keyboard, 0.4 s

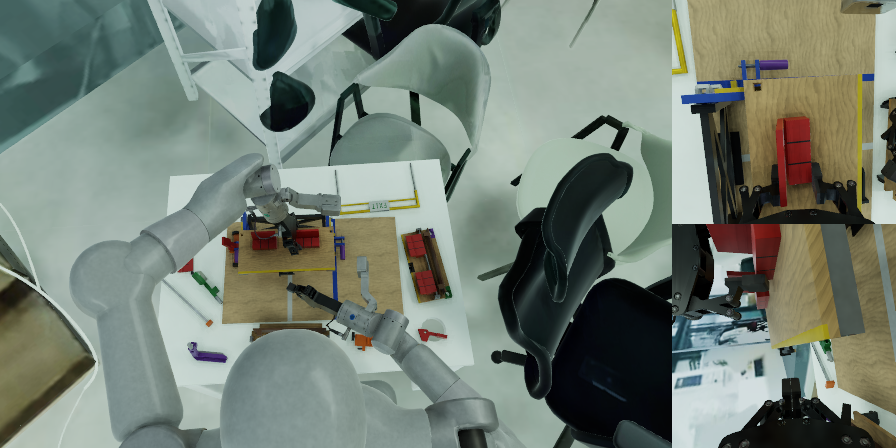R -111 1151 335, -88 16 45, 14 99 -8, 0. L -102 1129 448, 25 96 -11, 4 -12 -99, 28. Camera 1278, 0 92 40, 100 1 0

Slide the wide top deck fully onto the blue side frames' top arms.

R> a2 f3 s1 L> x28
